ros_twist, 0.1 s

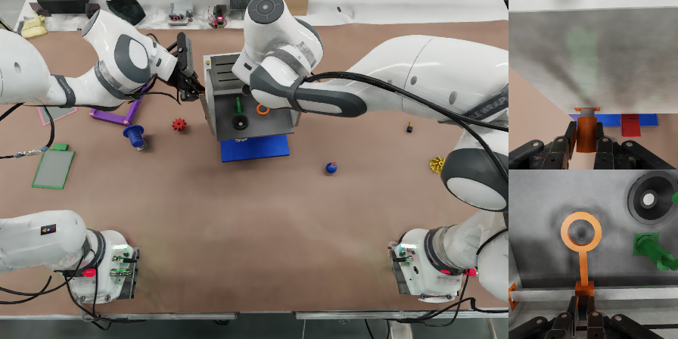R 503 6 239, 27 1 -96, -10 99 -2, 12. L 483 197 214, 7 -50 -86, -99 -12 -1, 22. Camera -51 23 935, 35 0 -94, 0 -100 -1

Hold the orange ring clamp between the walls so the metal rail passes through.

right_twist: {linear: {x: 0.000, y: 0.000, z: 0.000}, angular: {x: 0.00, y: 0.00, z: 0.00}}
right_gripper: {position: 0.000}
left_twist: {linear: {x: -0.004, y: 0.000, z: -0.001}, angular: {x: 0.00, y: 0.00, z: 0.00}}
left_gripper: {position: 0.000}
